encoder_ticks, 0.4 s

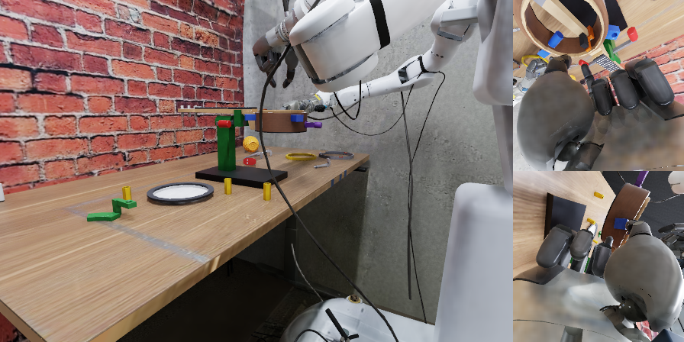R joints -31 -66 -44 -93 48 13 46, 465 -118 213, -53 78 -33, -82 -37 44, 33, tips -66 -141 229, -62 -183 228, -30 -140 134, -6 -137 139, 10 -146 127. L joints 25 48 47 -155 60 59 -63, 445 32 303, 9 -26 -96, 99 8 7, 21, tips -58 155 217, -56 184 217, -28 153 120, -7 157 116, 12 161 110. Camera 28 820 242, 52 -83 -22, -85 -53 0
1698,1293,1549,989,2593,2191,2572,33,-66,-141,229,-62,-183,228,-30,-140,134,-6,-137,139,10,-146,127,2334,2600,2578,282,2728,2719,1329,21,-58,155,217,-56,184,217,-28,153,120,-7,157,116,12,161,110

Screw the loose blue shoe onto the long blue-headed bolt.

1618,1334,1568,1043,2526,2427,2484,36,-66,-142,229,-62,-182,228,-30,-140,134,-6,-137,139,10,-146,127,2320,2610,2592,278,2716,2732,1340,24,-57,155,216,-56,184,217,-28,153,120,-7,157,116,12,161,110
